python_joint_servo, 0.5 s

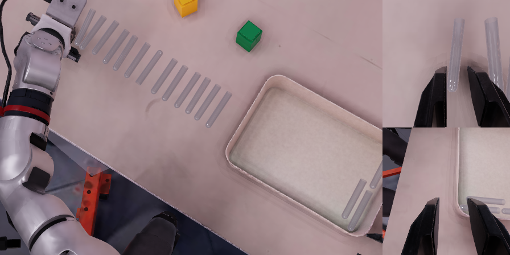R joints -18 -81 16 -4 40 -5 75, 230 -166 98, 6 76 -64, 99 4 13, 28. L joints -35 66 -16 43 -37 39 -18, 331 448 15, 58 30 -76, 11 -95 -29, 21. Camera 70 41 922, 22 13 -97, 49 -87 0
right.servo_j([-0.317, -1.415, 0.281, -0.076, 0.698, -0.090, 1.313])
right.gripper.move(0.028)
left.servo_j([-0.604, 1.156, -0.286, 0.745, -0.640, 0.685, -0.314])
left.gripper.move(0.021)

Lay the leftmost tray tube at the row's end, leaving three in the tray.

left.servo_j([-0.551, 1.281, -0.201, 0.492, -0.755, 0.890, -0.241])
